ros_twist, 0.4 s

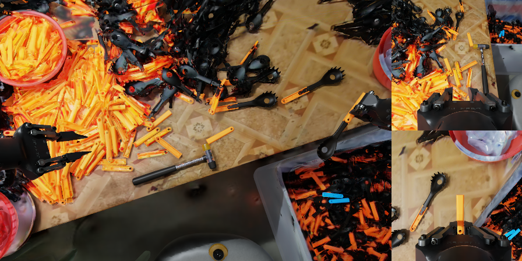R 558 -271 96, 20 -2 -98, -55 -83 -9, 12. L 471 299 172, 20 -54 -82, -94 -34 0, 29. Camera 407 82 736, 17 0 -99, 1 -100 0

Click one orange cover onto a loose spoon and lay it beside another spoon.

right_twist: {linear: {x: 0.001, y: -0.045, z: -0.025}, angular: {x: 0.13, y: 0.32, z: -1.11}}
right_gripper: {position: 0.000}
left_twist: {linear: {x: 0.000, y: 0.000, z: 0.000}, angular: {x: 0.00, y: 0.00, z: 0.00}}
left_gripper: {position: 0.030}
